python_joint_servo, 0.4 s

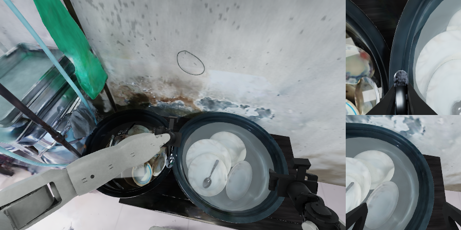R joints 35 -42 5 132 -43 -34 -36, 391 -305 1099, 78 -10 -62, 1 -99 17, 89. L joints 23 40 -57 -95 90 32 -42, 543 112 947, 43 -22 -88, -11 -98 19, 14. Torso joints -62. Base. Head 8 55. Camera 151 67 1722, 57 8 -82, 14 -99 0
right.servo_j([0.616, -0.736, 0.081, 2.304, -0.754, -0.601, -0.634])
right.gripper.move(0.089)
left.servo_j([0.409, 0.697, -0.996, -1.659, 1.566, 0.560, -0.727])
left.gripper.move(0.014)
torso.move(-0.062)
base.move(0.000, 0.000, 0.000)
head.move(0.142, 0.965)

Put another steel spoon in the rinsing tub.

left.servo_j([0.430, 0.559, -1.081, -1.595, 1.449, 0.576, -0.625])
left.gripper.move(0.000)
